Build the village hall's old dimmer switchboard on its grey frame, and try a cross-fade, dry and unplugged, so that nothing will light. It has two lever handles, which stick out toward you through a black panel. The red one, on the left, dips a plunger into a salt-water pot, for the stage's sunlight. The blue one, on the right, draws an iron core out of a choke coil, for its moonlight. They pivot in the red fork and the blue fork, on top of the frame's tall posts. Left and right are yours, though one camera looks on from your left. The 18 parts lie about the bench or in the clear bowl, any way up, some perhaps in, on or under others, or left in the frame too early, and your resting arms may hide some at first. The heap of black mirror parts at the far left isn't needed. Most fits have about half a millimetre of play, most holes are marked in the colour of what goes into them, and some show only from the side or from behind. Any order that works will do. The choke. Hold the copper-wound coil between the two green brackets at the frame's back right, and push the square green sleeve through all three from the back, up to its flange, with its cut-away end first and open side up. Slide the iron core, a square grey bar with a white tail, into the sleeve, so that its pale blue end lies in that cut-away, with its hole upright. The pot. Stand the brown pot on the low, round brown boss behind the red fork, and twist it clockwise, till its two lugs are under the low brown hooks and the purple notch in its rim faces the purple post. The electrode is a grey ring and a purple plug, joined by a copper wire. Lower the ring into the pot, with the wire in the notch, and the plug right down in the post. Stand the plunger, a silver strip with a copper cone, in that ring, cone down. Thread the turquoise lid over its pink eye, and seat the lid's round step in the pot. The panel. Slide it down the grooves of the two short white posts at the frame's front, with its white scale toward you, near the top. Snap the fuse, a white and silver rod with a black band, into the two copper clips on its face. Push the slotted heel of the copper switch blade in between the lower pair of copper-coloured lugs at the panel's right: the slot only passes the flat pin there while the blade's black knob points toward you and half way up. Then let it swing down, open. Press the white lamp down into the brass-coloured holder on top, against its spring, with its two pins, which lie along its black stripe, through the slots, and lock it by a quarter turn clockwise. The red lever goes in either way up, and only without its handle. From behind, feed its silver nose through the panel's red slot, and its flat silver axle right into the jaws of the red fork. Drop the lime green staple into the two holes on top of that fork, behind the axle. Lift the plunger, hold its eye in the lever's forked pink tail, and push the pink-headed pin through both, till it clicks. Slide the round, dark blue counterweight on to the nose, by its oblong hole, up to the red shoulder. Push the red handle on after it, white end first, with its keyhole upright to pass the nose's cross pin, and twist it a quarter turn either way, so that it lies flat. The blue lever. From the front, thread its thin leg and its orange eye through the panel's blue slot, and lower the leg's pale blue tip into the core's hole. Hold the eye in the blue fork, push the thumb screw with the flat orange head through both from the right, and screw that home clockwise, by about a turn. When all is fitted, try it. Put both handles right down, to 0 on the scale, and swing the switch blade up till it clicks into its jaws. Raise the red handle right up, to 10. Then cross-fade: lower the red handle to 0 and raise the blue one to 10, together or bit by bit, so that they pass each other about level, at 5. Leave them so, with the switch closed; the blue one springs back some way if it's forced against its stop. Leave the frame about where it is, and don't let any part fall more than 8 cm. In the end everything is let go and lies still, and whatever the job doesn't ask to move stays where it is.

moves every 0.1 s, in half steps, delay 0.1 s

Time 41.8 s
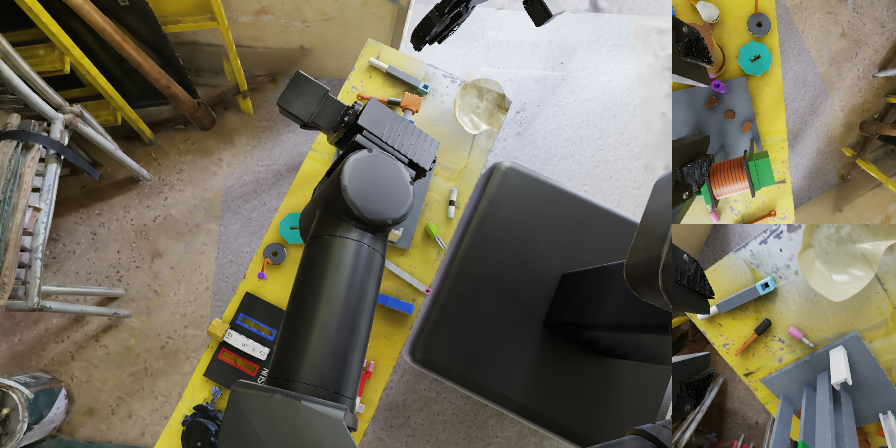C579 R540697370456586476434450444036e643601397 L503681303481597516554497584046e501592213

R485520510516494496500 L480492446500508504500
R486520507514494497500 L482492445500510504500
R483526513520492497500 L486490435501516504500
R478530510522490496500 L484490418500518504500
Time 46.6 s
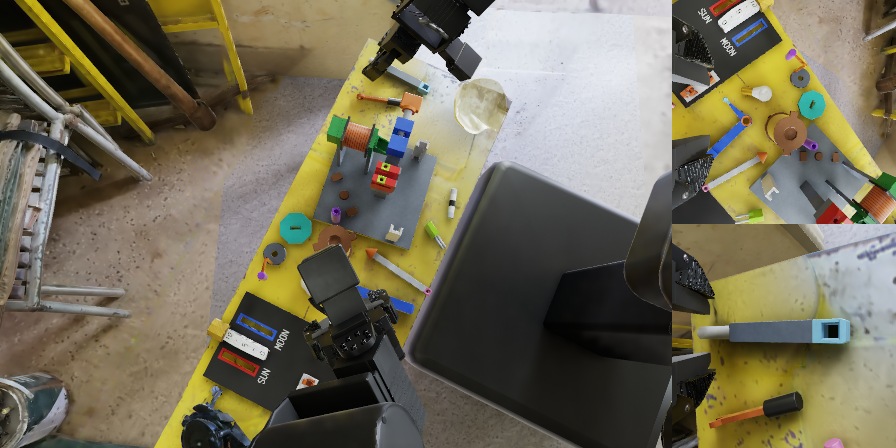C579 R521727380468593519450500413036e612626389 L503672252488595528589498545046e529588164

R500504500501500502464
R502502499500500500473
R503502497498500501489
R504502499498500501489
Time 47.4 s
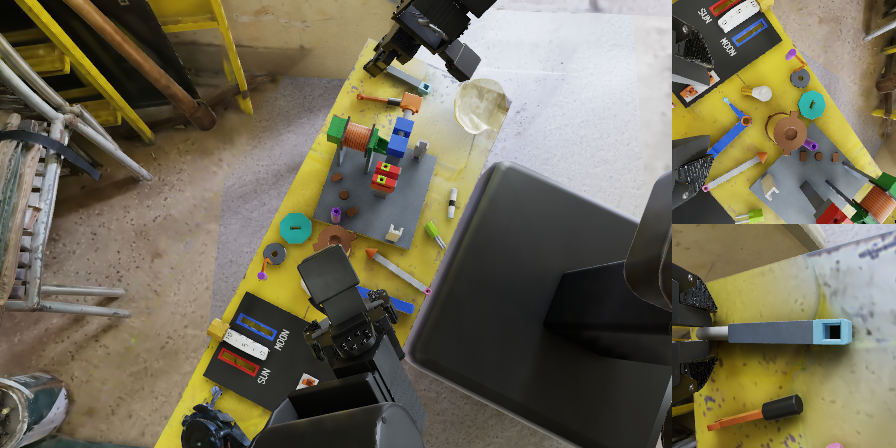C579 R521727380467592519450500413012e612625389 L503672252488595528589498545046e529588164

hold
R501470497
R499440496
R481424488
R466424483
R452444469
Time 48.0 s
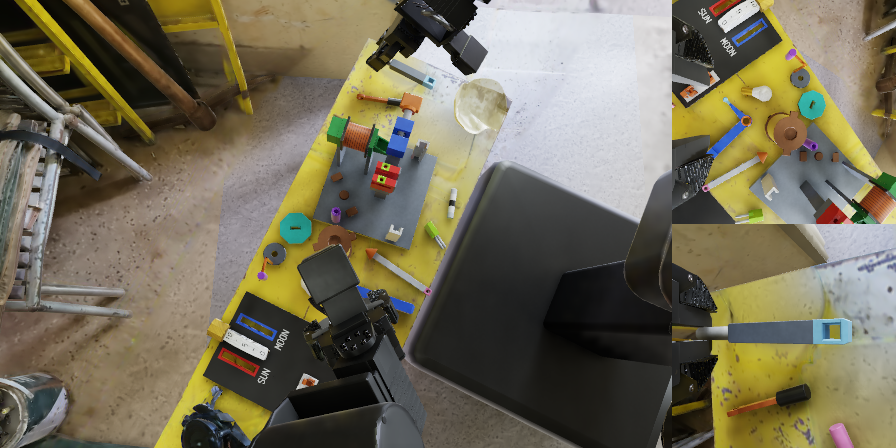C579 R521718379468593520450501413012e613623390 L503672252488595528589498545046e529588164

R438456466499498503490
R449470472
R449472483499498503490
R441472479501496502490
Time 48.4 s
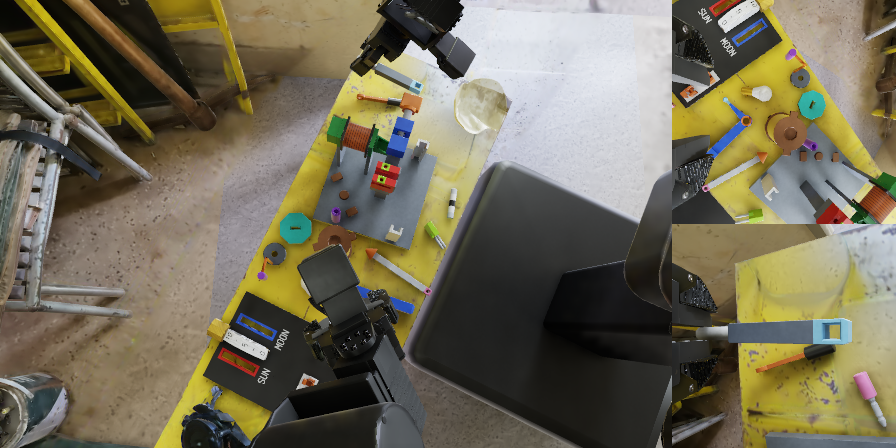C579 R513712372468593518452501412012e606623389 L503672252488595528589498545046e529588164

R428466467499494503490
R429470471501494502490
R430470473501496502490
R429470471500496500490
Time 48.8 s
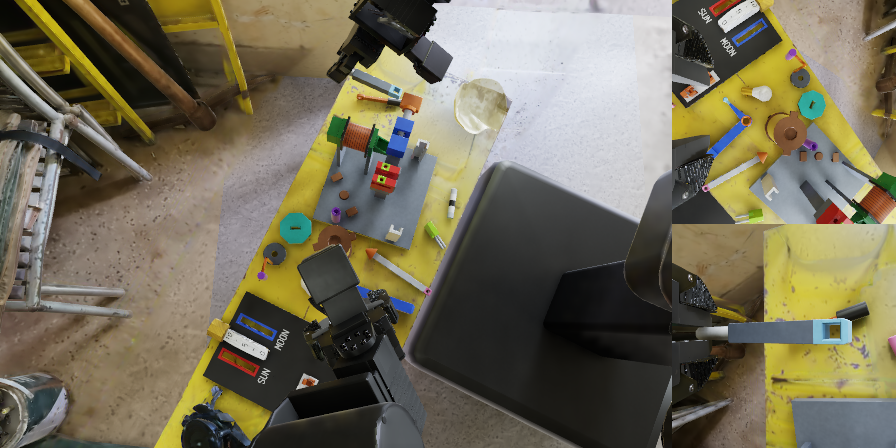C579 R499707365466593517457500410012e594622384 L503672252488595528589498545046e529588164

R430470473500494500490
R429470475501494502490
R431470475499496503490e443490462
R430470473499496503490e441488456
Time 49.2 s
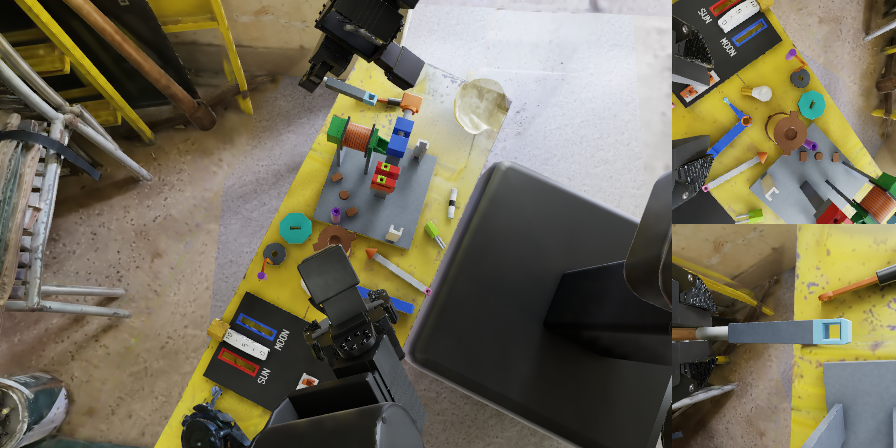C579 R487703358466593515461500408012e582620376 L503672252488595528589498545046e529588164

R428468473501496502490
R429466475501496502490
R434468471501496502490
R443472474503496501490
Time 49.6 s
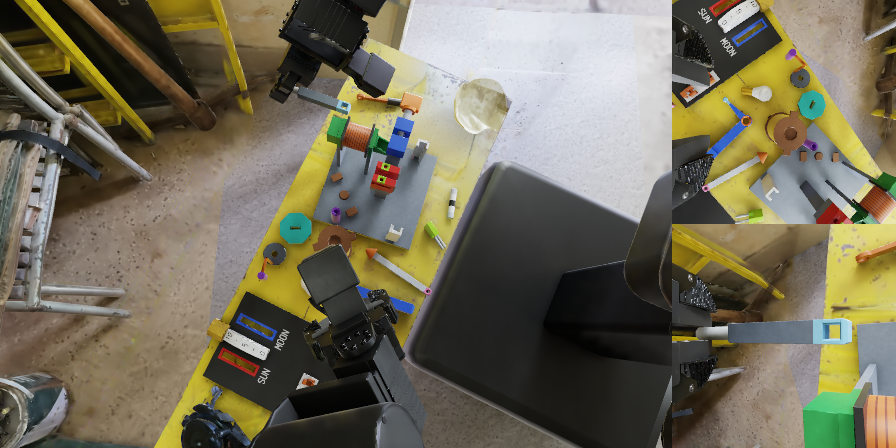C579 R475699352465593513464499407012e572618368 L503672252488595528589498545046e529588164

R452474475
R461478482501498502490
R474484493
R486486490
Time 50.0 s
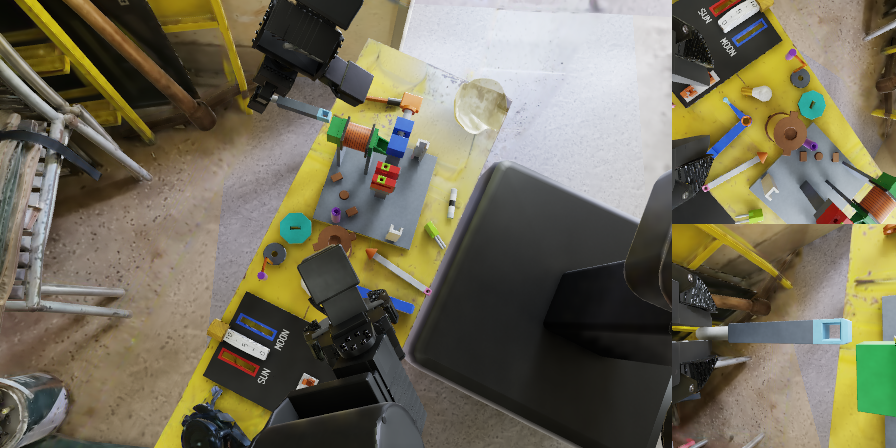C579 R468696346464593512467499406012e564614360 L503672252488595528589498545046e529588164

R493486486501498502490
R492486479
R492486479
R493488481
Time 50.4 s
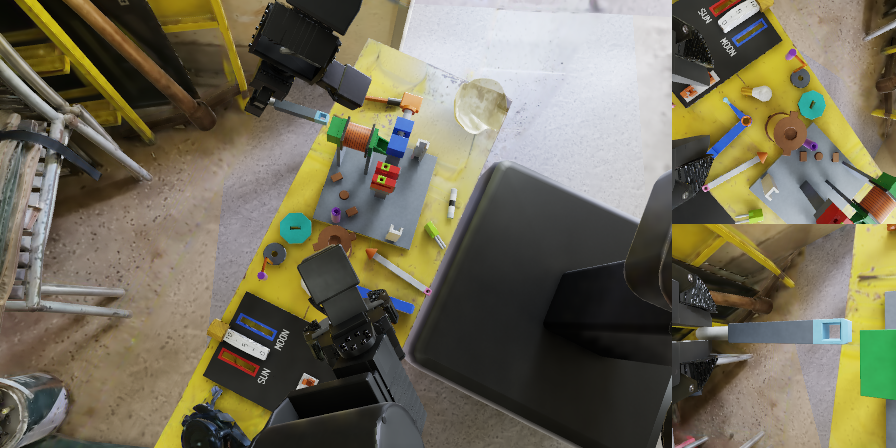C579 R467695344464592513468501405012e563613359 L503672252488595528589498545046e529588164

R492488479
R492488479
R493488481
R495490487e494486500
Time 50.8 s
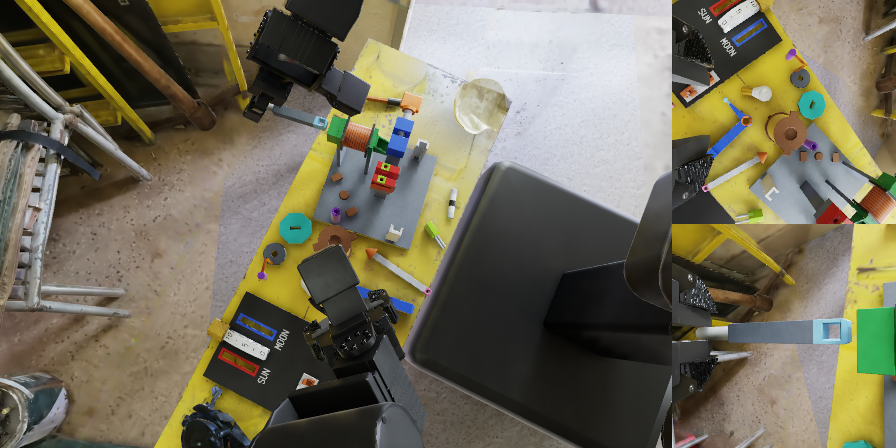C579 R466694341464592513468500405012e563613358 L503672252488595528589498545046e529588164

R495492493e496486501
R494490502
R495490504
R494490502
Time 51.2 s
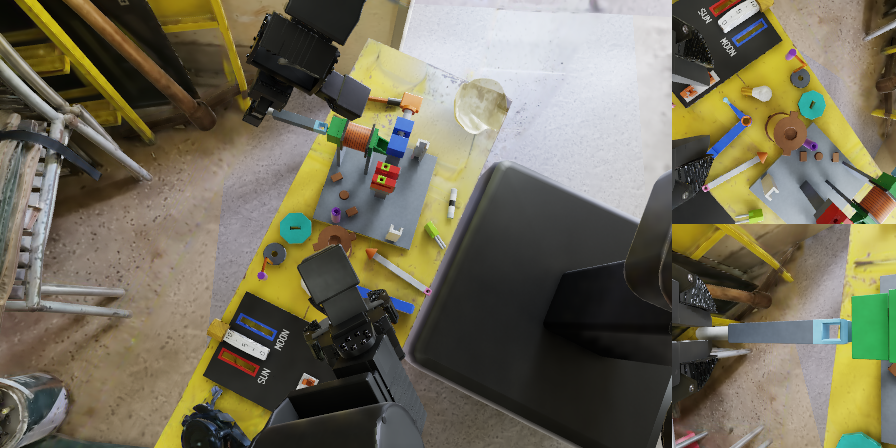C579 R466694339464593512468500405012e563612358 L503672252488595528589498545046e529588164

R494490502
R496494500
R497496499
hold
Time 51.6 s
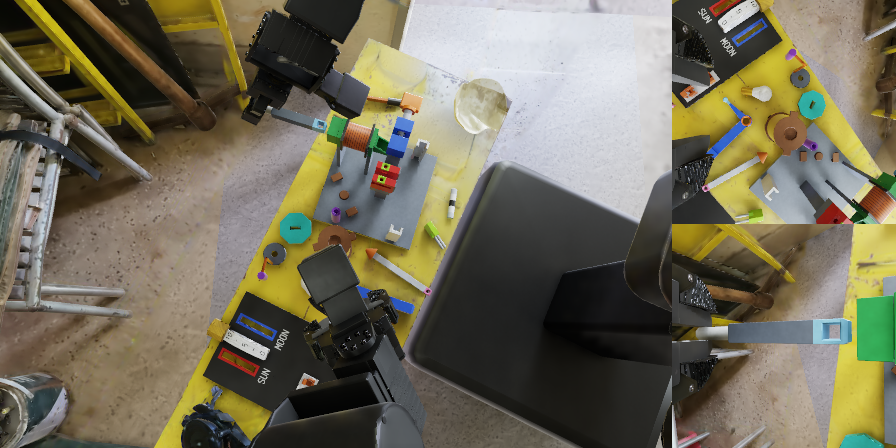C579 R466693340464592512468500405012e563612358 L503672252488595528589498545046e529588164

hold
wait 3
R506500498502498499490
R512498498
R517500494
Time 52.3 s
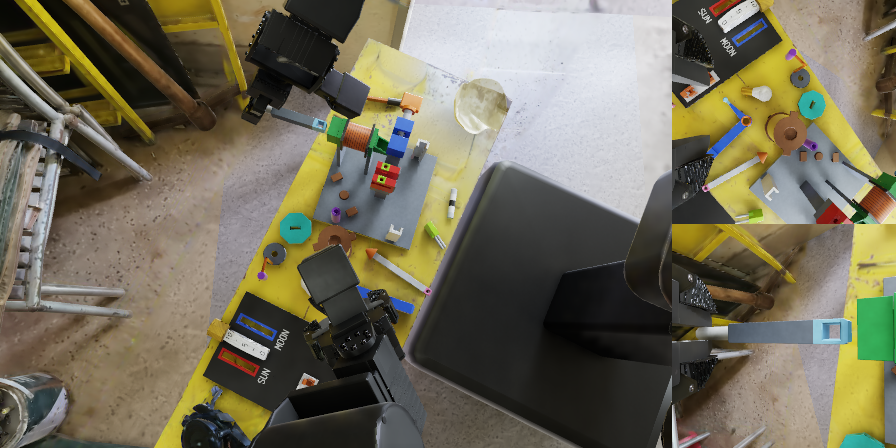C579 R466692340464592513468500405012e563612359 L503672252488595528589498545046e529588164

R517504494
R518504491
R520504490
R523504487
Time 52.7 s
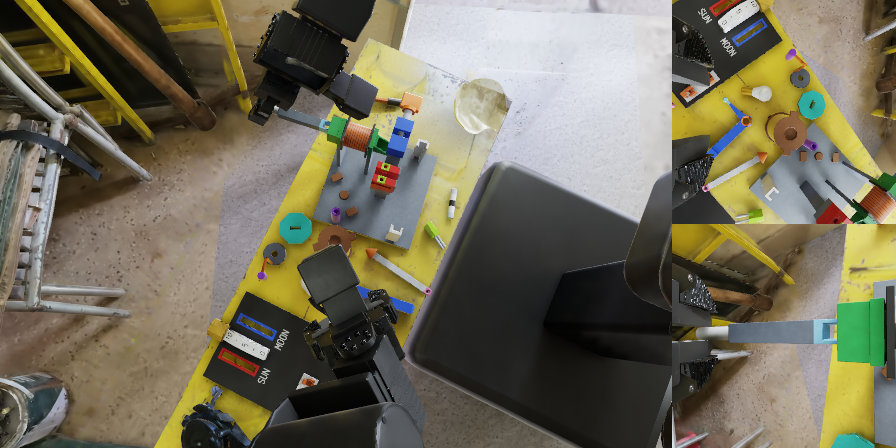C579 R469692339464592513468501405012e565613362 L503672252488595528589498545046e529588164

R526504488
R529504485500498500508
R529504485
R532504484
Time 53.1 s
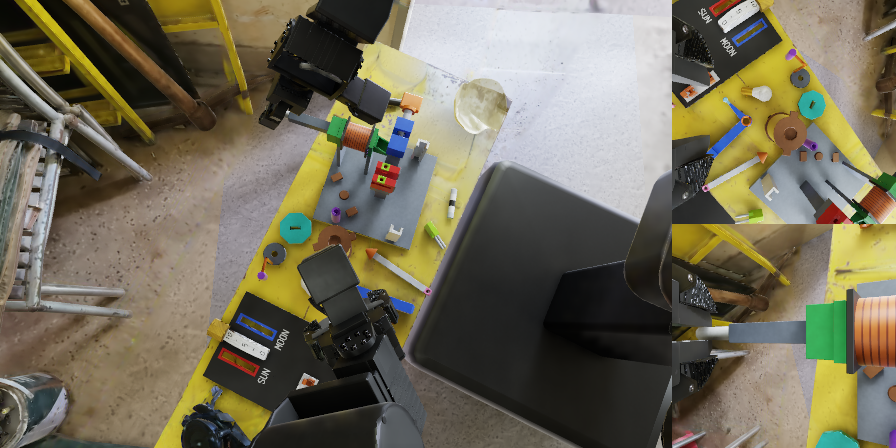C579 R474692337463592513469501405012e569616365 L503672252488595528589498545046e529588164

R537504484
R539506483e522506524
R537504484e521506522
R537504486
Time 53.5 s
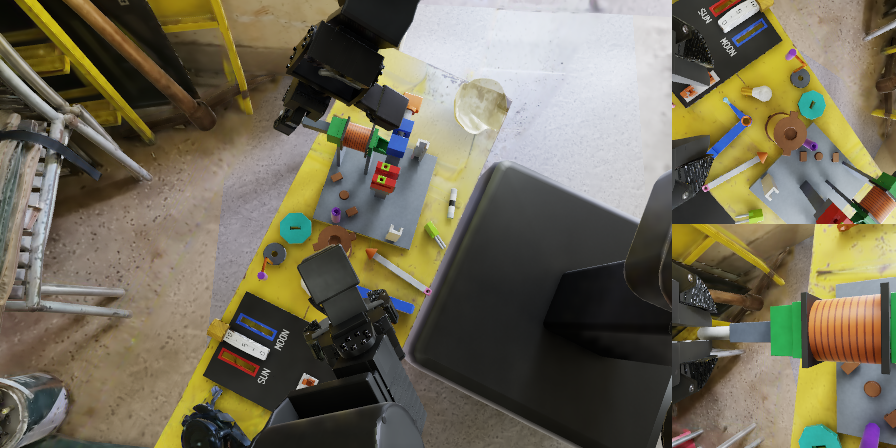C579 R480692335463592513468501405012e573618369 L503672252488595528589498545046e529588164

R539504483
R537504484
R531506486
R526506488
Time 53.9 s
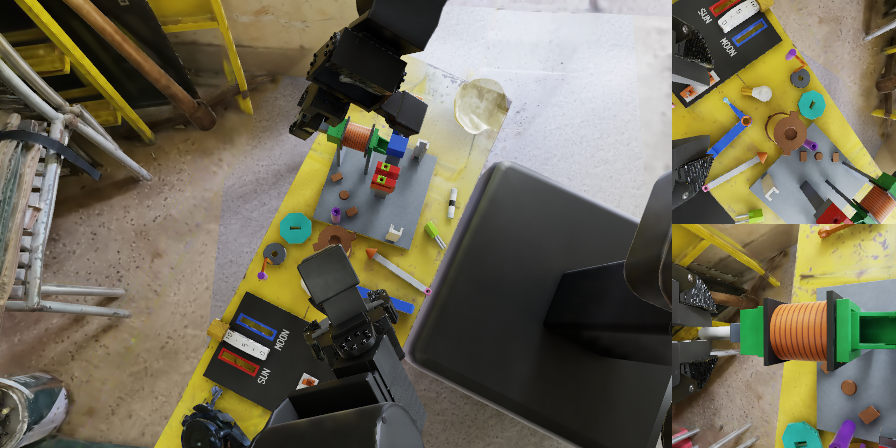C579 R487692333463592513469501405012e577620372 L503672252488595528589498545046e529588164

R516506492
R516506492
R519504493
R520506490
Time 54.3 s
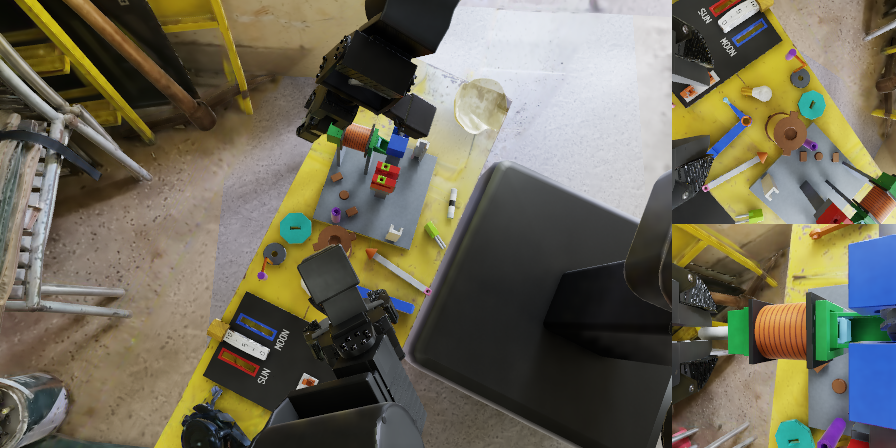C579 R489692332463592513469501405012e578621373 L503672252488595528589498545046e529588164

R518506491
R519504493
R512504493
R507506495
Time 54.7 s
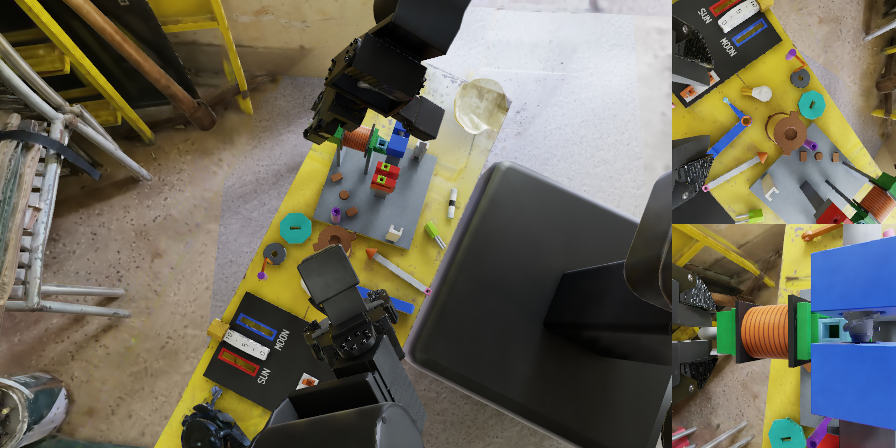C579 R492692331463592513469501405012e580622374 L503672252488595528589498545046e529588164

R503506497
R503504497
R503504497
R503504497
R503504497
R504504499
R504504499
R504504499
R504504499
R502502499
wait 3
R502502499500500500514 L481522490499490498500
R502502499500500500514 L463544482497480497500
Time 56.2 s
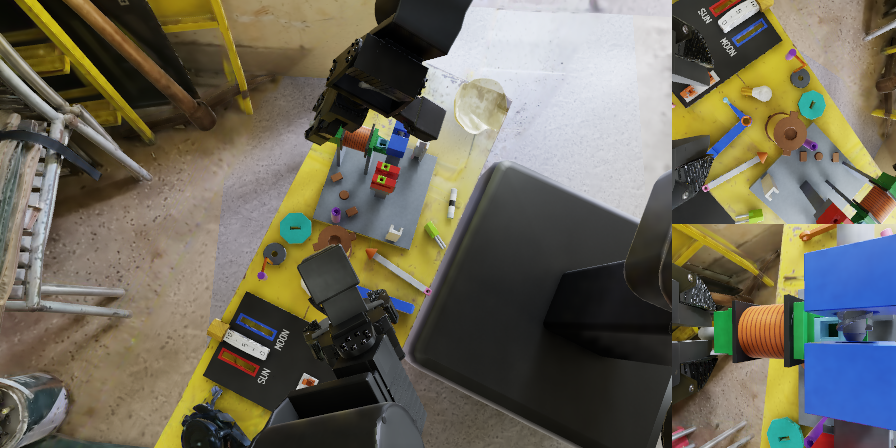C579 R493693331463592513469501405013e580622375 L503672252488595528589498546046e529588165

R498498501500500500511 L472540483496484495500
R501474504 L473542485496486495500
R510458503 L461548482494480496500
R515450499 L457558476494478496500
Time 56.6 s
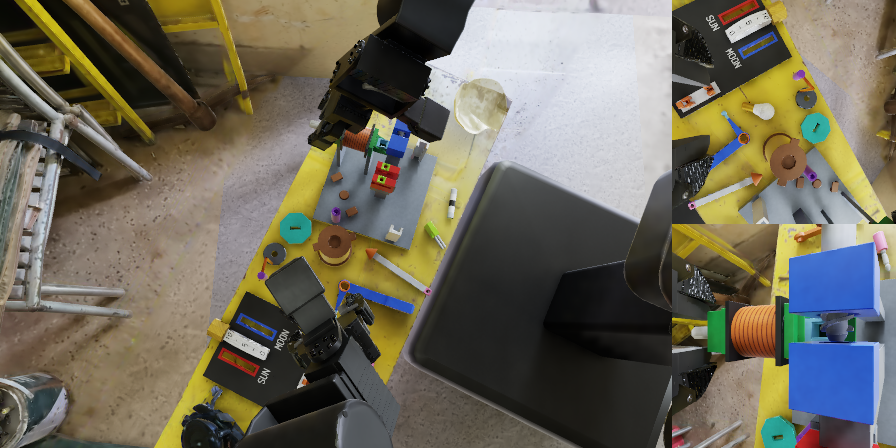C579 R495692330464593512469501405025e581622375 L495680249486596524583498556046e527590166

R526456507496508501500 L461558476495478493500
R539460519494514502500 L459558475493478494500
R548466525494514500500 L459556477494478496500
R555472527493516498500 L460556479494478496500
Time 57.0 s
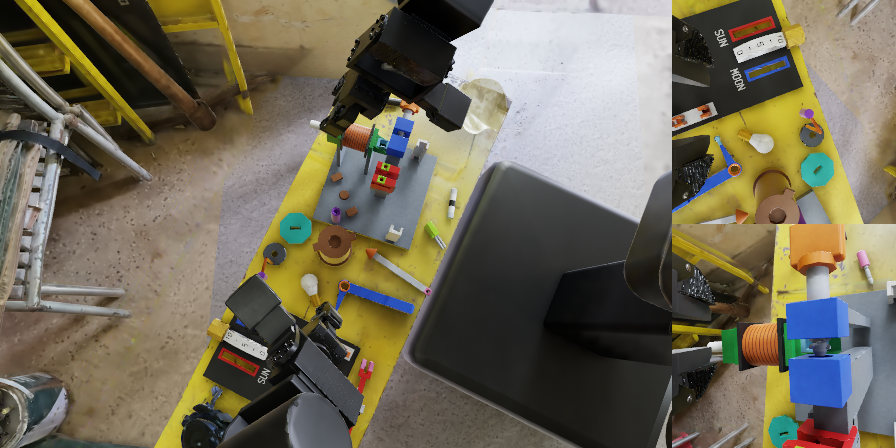C579 R501684333465593512464499407025e587621380 L486691244486597519573498569046e523591170

R557476532492520501500 L461558476493476494500
R560480535492520501500 L459558477493478494500
R562482534491520499500 L459556477493478494500e480528527
R560482535491520499500 L459556477496478495500e483532528
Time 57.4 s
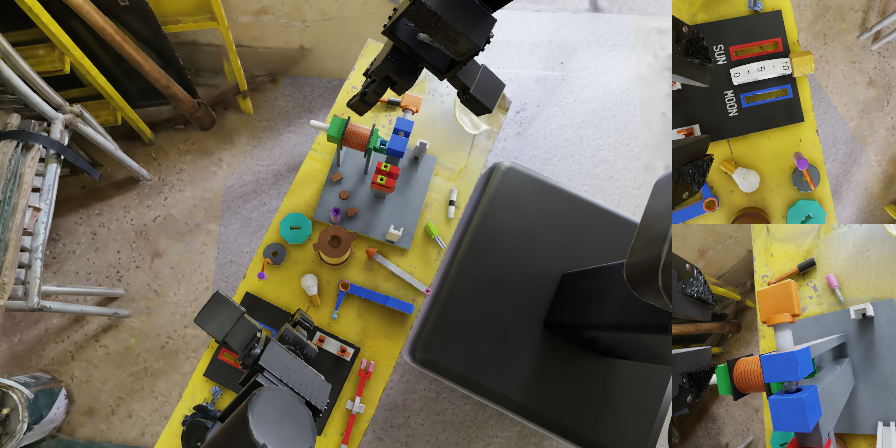C579 R513679339467594512452494413025e599621387 L477702240486598512561499579046e519594175

R563482536491520499500 L460556479496478495500
R564484534491520499500 L465550481496480495500
R564486534491522499500 L472540487496484495500
R564486534489522500500 L475538486496486495500
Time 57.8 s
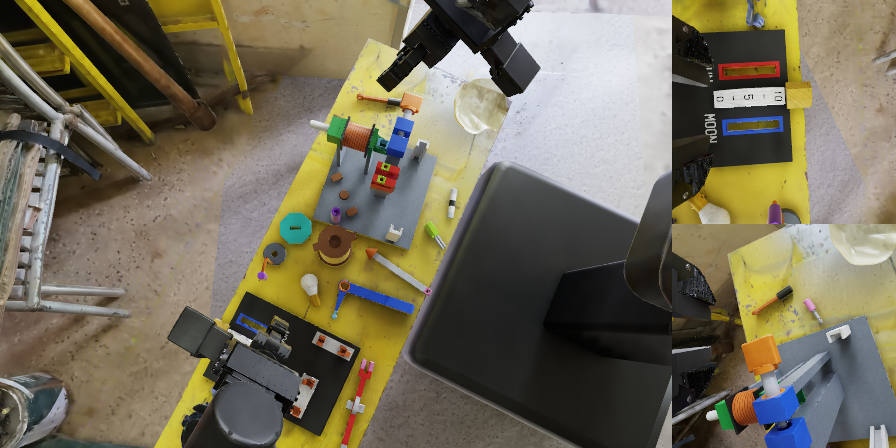C579 R526677347470595511439489421025e613618393 L469712236487599508549499587046e515599181

R564486534489522500500 L486524492497492499500
R564488534491522499500 L498510494
R565488531491522499500 L504502499
R565490531491522499500
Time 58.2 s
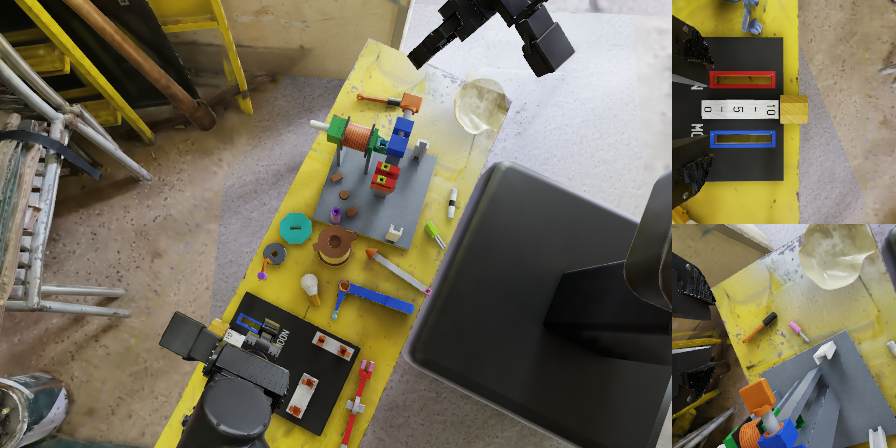C579 R539675353472596508428484433025e628611397 L466715235488599506545500589046e513601184

R559490531494520500500
R550492526496516500500
R541492519496512500500
R524494512497508499500
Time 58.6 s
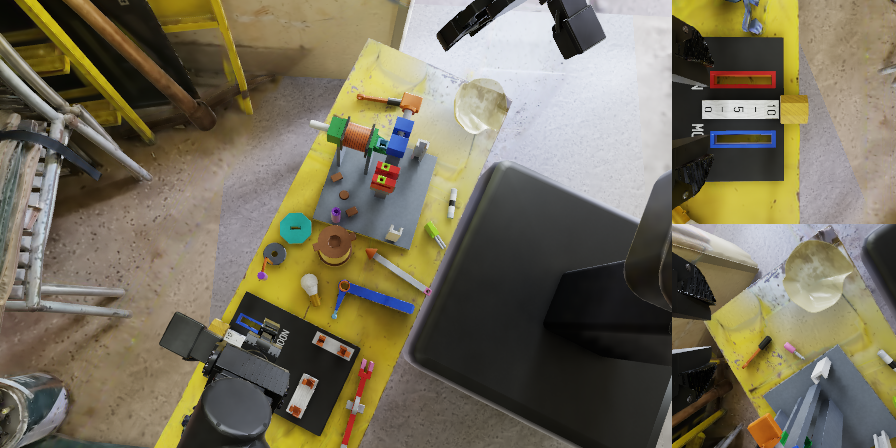C579 R550673359473596507420482443025e641602398 L466715235488599506545500589046e513601184

R519496512497508499500
R519496510497508499500
R519496512498506501500
R514496510498506501500
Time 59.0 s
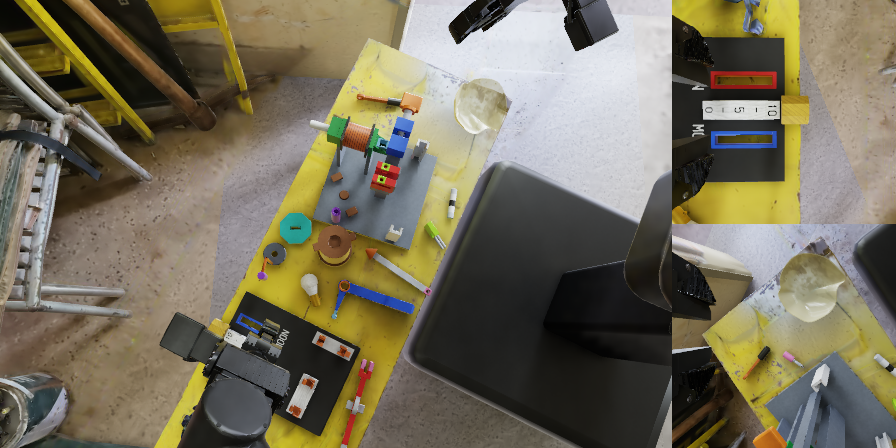C579 R554672361474596506417481448025e646596398 L466715235488599506545500590046e513601183

R512498510
R509496507498504501500
R511496507
R509498507500504500500
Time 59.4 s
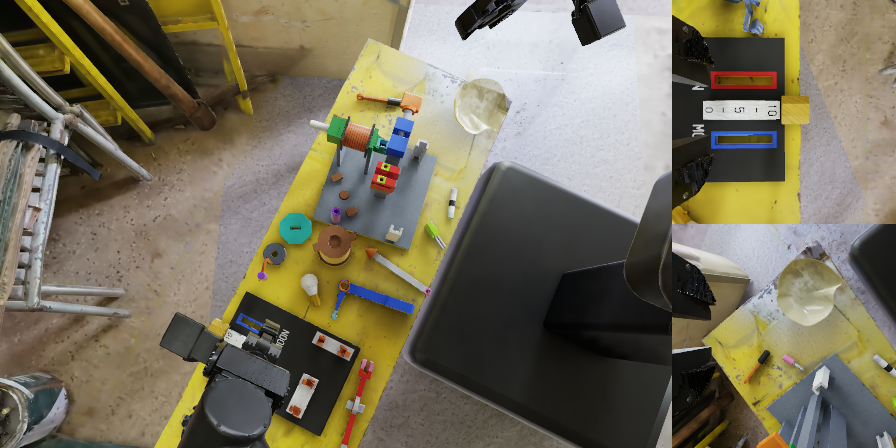C579 R557672363474596505415480451025e649592397 L466715235488599506545500590046e513601183

R508498505
R508498504499504498500
R505500502
hold
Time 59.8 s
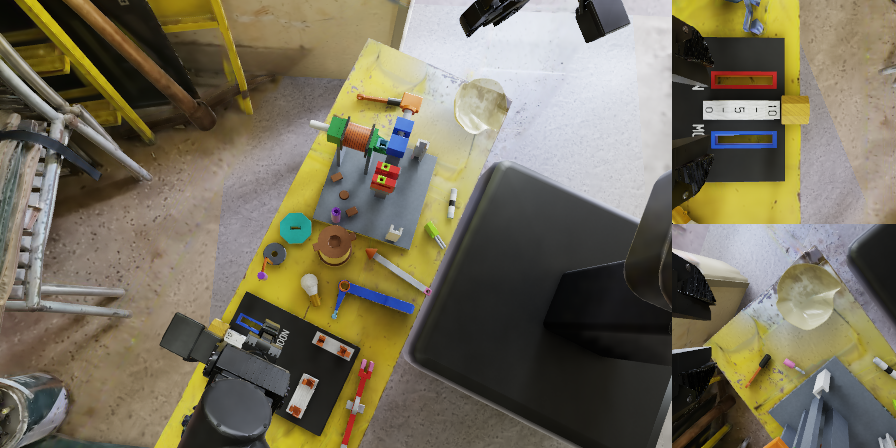C579 R558672363475597505414480452025e650591397 L466715235488599506545500590046e513601183

hold
hold
L498516501
L494528502
L494530502
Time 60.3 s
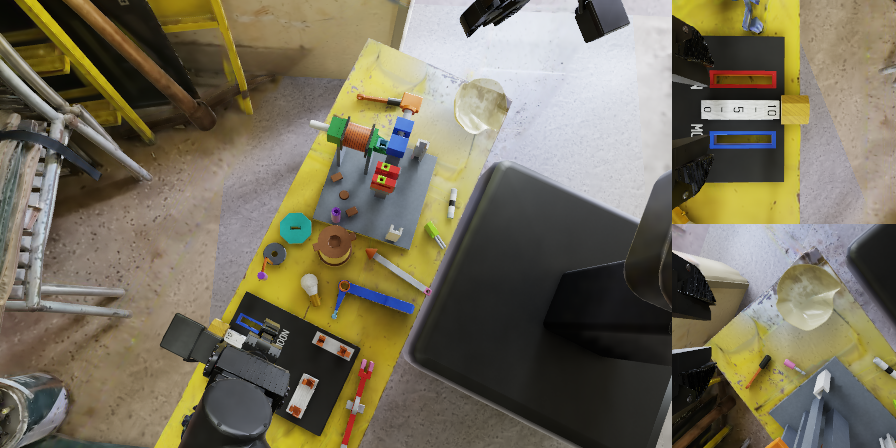C579 R558672363475597505414481453025e650591397 L466718235488599506544500590046e513601184

L495522504
L497518503
L496516501
L496514501
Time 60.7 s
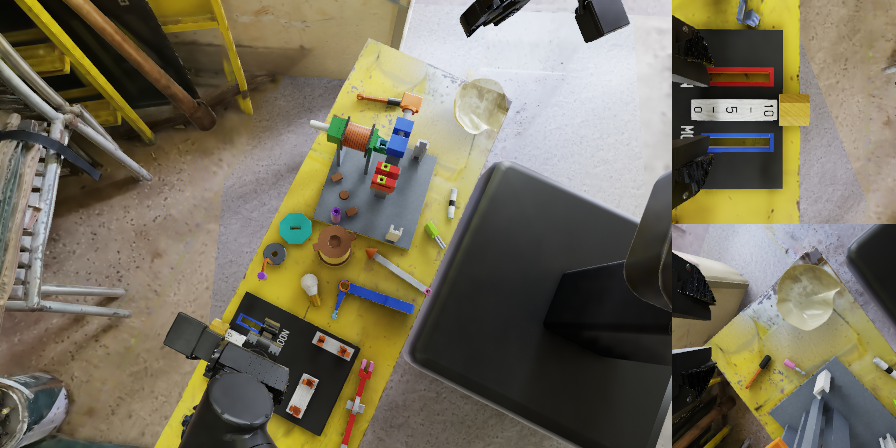C579 R558672363475597505414481453025e650591397 L466721235488599506544500590046e512603186

L496512501
L497510503
L497510503
L495512504
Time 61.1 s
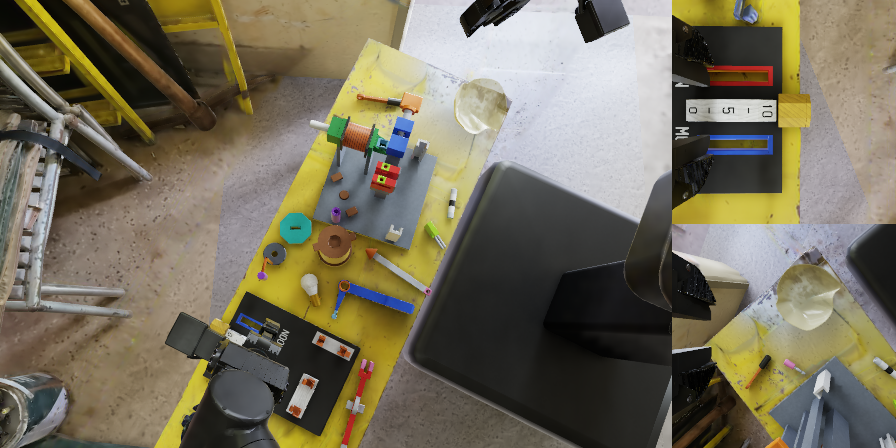C579 R558672363475597505414481453025e650591397 L465724235488599506544500590046e512604188

L496508501
L498504501500500500460
L498500501500500500460
L496500501500500500463
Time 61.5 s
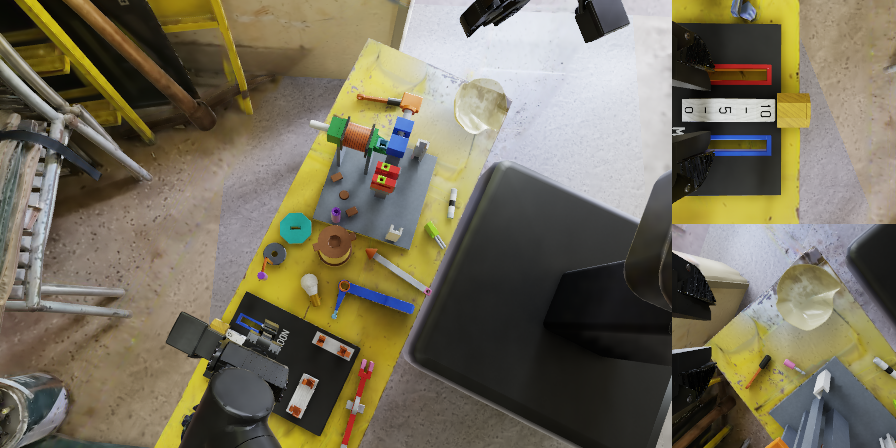C579 R558672363475597505414481453025e650591397 L465725235488599506544500590029e511605188

L497500503500500500481
L499500503500500500482
L499500503500500500481
hold
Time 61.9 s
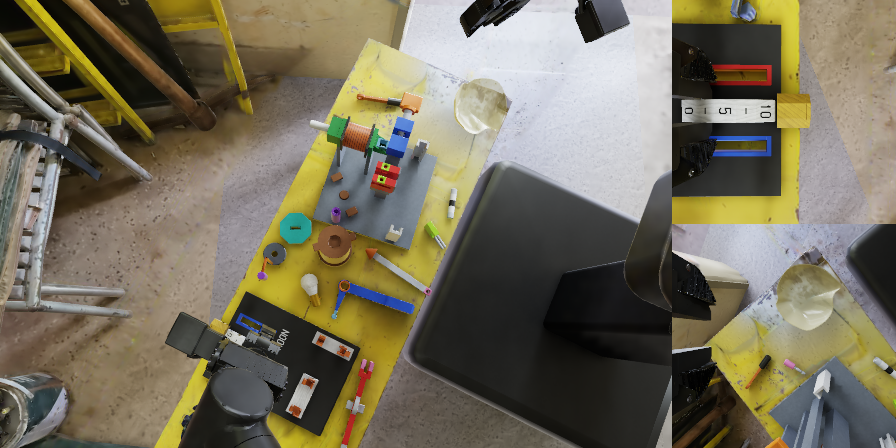C579 R558672363475597505414481453025e650591397 L465725235488599506544500590020e512604187

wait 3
L501466502501502502490
L502434499500504504490
L505412496499512513490
L508408493498520522490
L519420489495524527490
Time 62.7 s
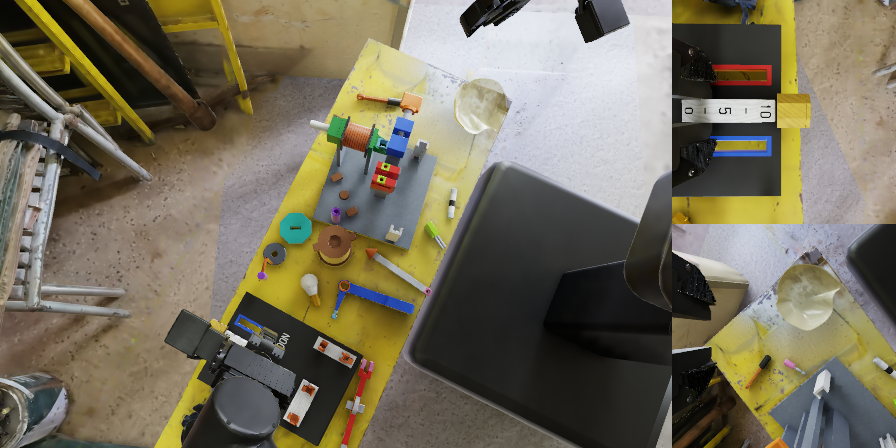C579 R558672363475597505414481453025e650591397 L467711234481598505551506586020e516599179

L520430486494526530490
L524438489496528529490
L521438488496528529490
L520440484494526530490
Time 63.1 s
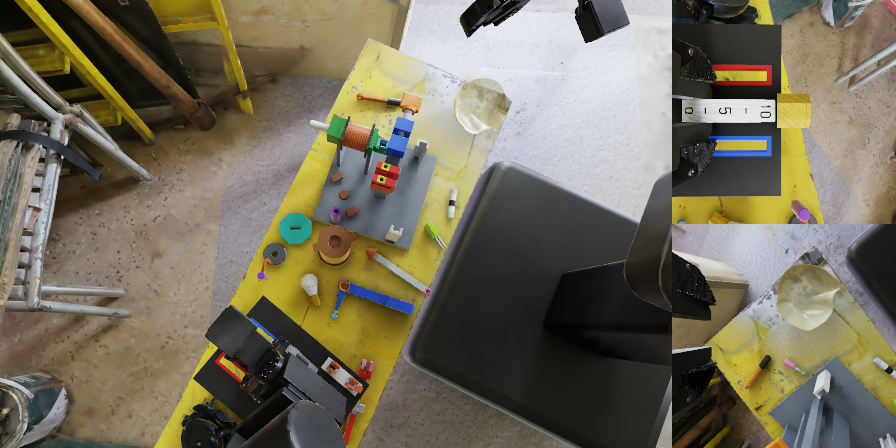C579 R558672363475597505414481453025e650591397 L471700231465593506563519576020e525595168

L520440486494526530490
L522440485493526528490
L522438485493526528490
L520438484494526530490
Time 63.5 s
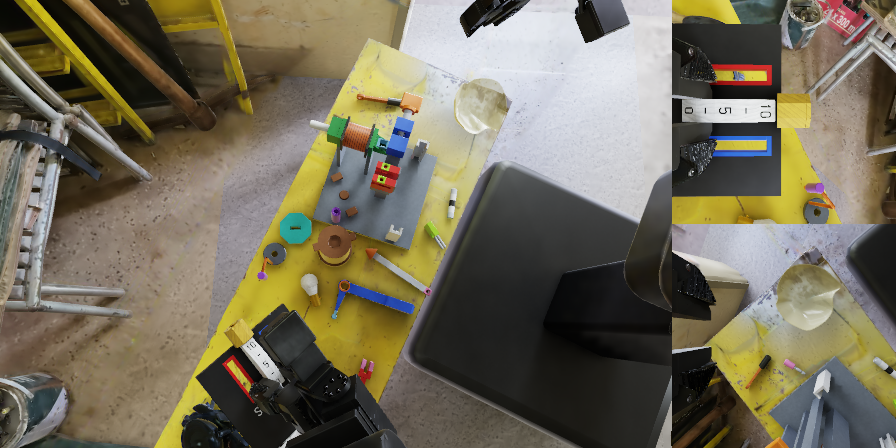C579 R558672363475597505414481453025e650591397 L477688227447584510571538559020e540592158

L520438484494528530490
L523440483494526530490e584460467
L523440483494526530490e584448473
L527444481492528529490
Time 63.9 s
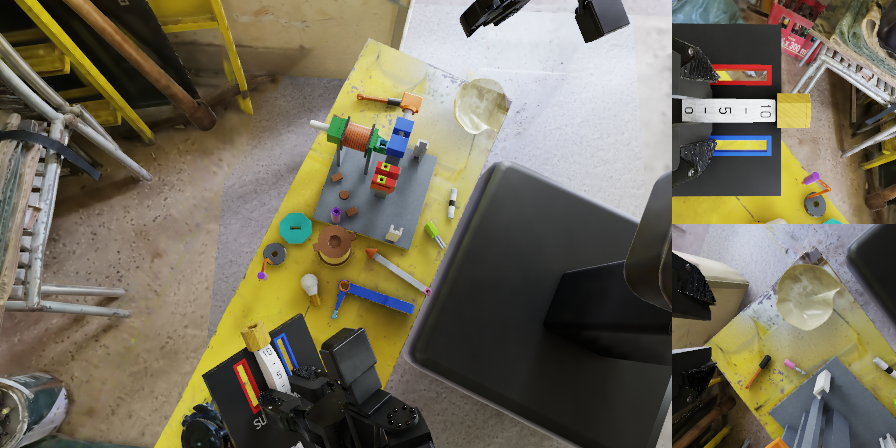C579 R558672363475597505414481453025e650591397 L480677225434573518571553546020e554587152

L528444479492526529490
L526444479493524528490
L528446479493526528490
L528446479492526529490
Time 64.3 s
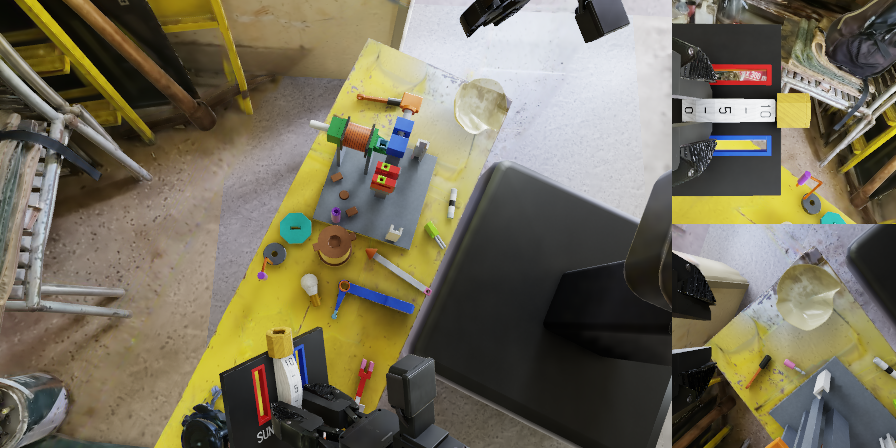C579 R558672363475597505414481453025e650591397 L485666222425559529566569529020e571575149

L530448478491526527490e551416523
L530448478493524526490e540422526
L527448475491524527490
L528448477492526529490
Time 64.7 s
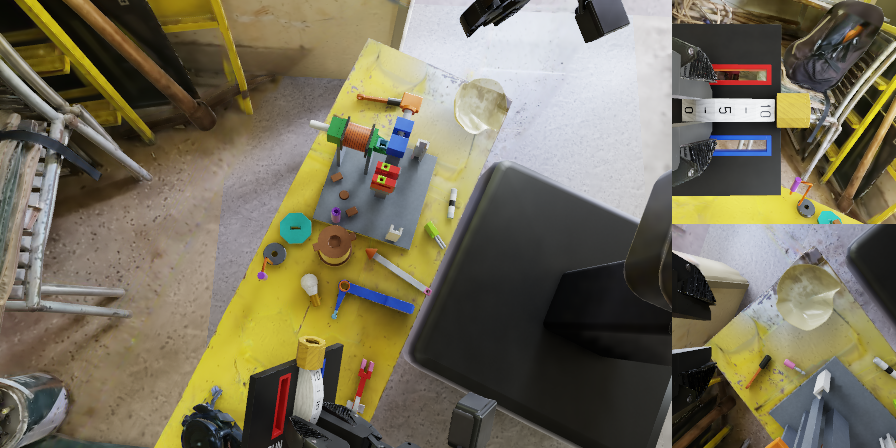C579 R558672363475597505414481453025e650591397 L490654219421545542555582514020e582561153

L526446479492526529490
L531446486496524529490
L534444494500524530490
L539460519510520522490e502492506
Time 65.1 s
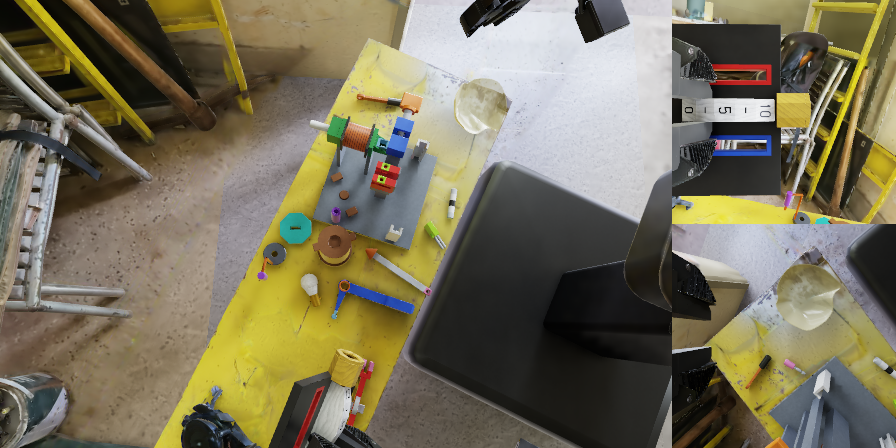C579 R558672363475597505414481453025e650591397 L497643217422530555538593503020e588554157

L542472538517514517490e490506495
L538484544517510511490
L530498551522502500490
L525506561526496495490
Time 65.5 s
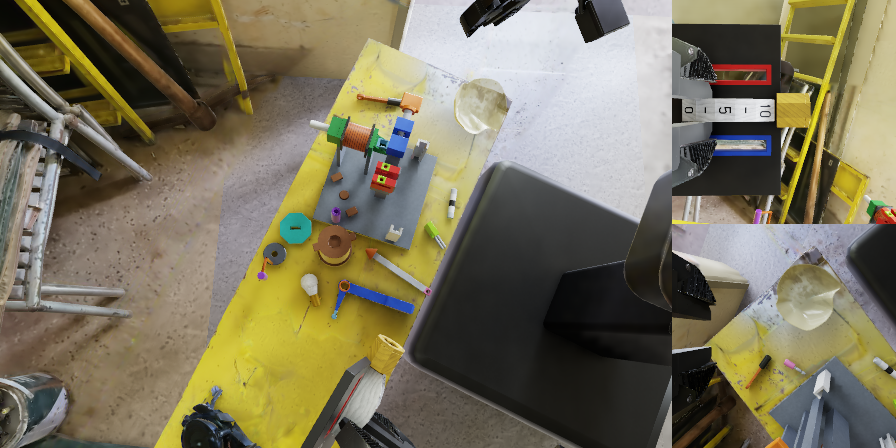C579 R558672363475597505414481453025e650591397 L504639223425516564529595509020e587555156

L526508563526494495490
L525510561528494494490
L525514566529494491490e440562476
L522510560524494491490e437558481
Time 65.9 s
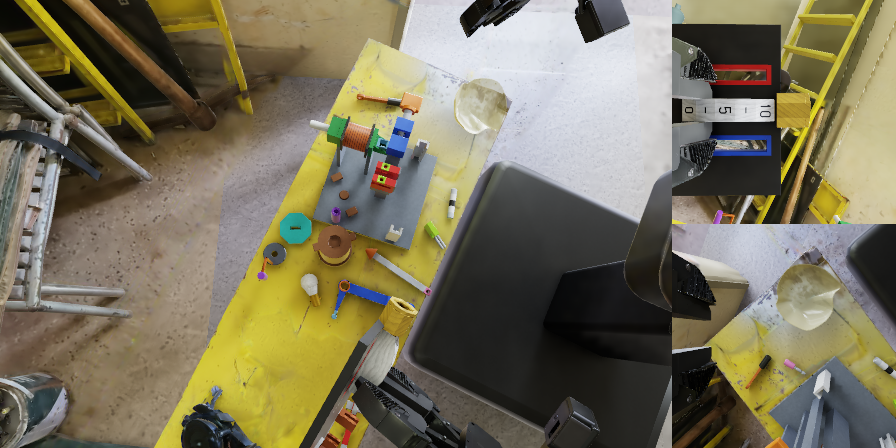C579 R558672363475597505414481453025e650591397 L509641235423508563532591527020e580565152

L525512561524494491490
L525514566529494491490
L523512562527496492490
L523510562525496493490
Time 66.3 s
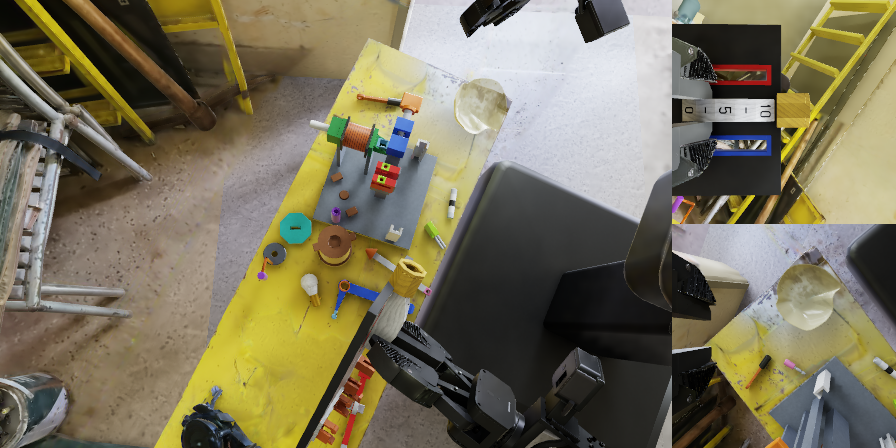C579 R558672363475597505414481453025e650591397 L513645246420503560536582544020e565580150

L525512566527494492490
L526510563524496491490
L526510565524498491490
L526512569529496491490
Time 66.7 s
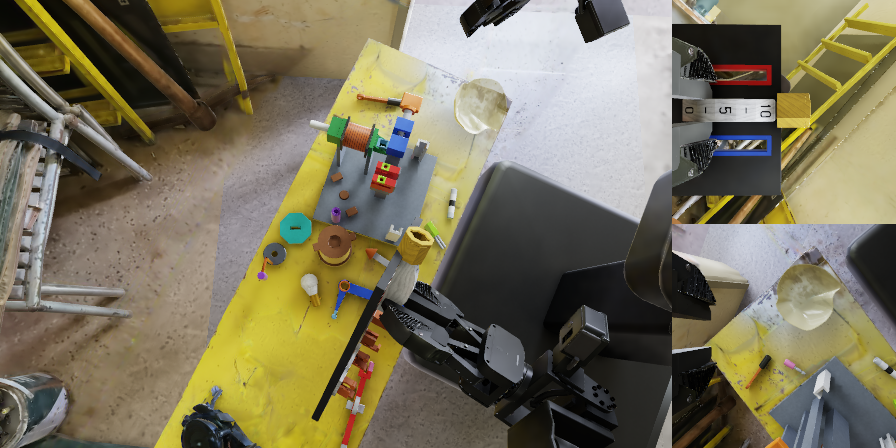C579 R558672363475597505414481453025e650591397 L517648257417498555538571559020e543600157

L525510567526498495490
L524514559527492492490e533614530
L526520565530490489490
L521516556528490489490
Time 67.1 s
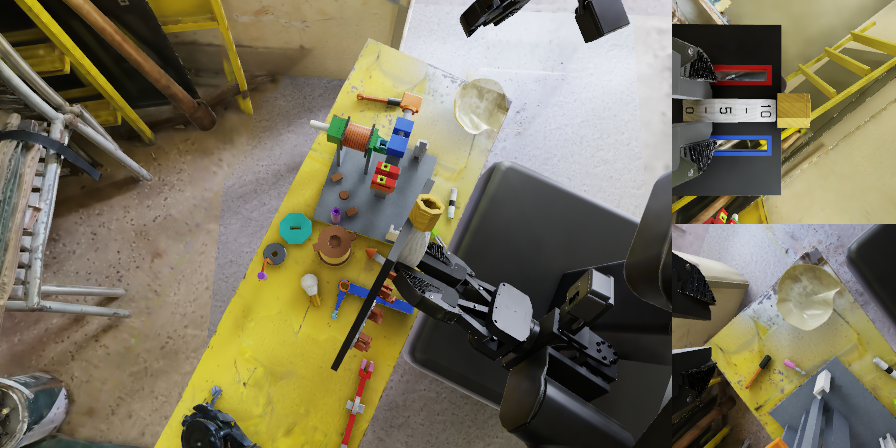C579 R558672363475597505414481453025e650591397 L523652271415493552540556573020e538622169

L520512554527490492490
L522512558529490491490
L520510554525492493490
L520510552525492493490
